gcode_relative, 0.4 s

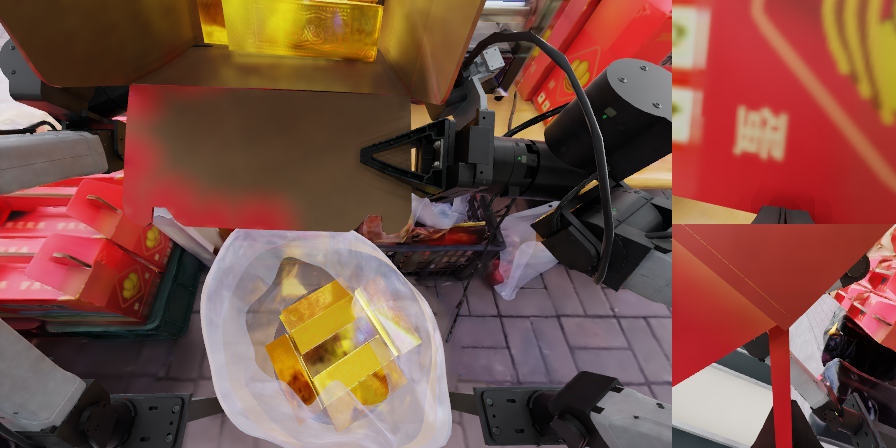R 246 -44 242, 7 100 6, 44 3 -90, 3. L 470 178 217, 30 -93 20, -89 -21 40, 0. Camera 55 -2 444, 49 -1 -87, -2 -100 1

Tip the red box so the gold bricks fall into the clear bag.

T1 G91 G1 X37.4 Y-0.5 Z-32.1 A-0.5 B-11.3 C0.2 S0.0
T2 G91 G1 X24.5 Y0.5 Z17.6 A-1.3 B0.0 C-1.8 S0.0
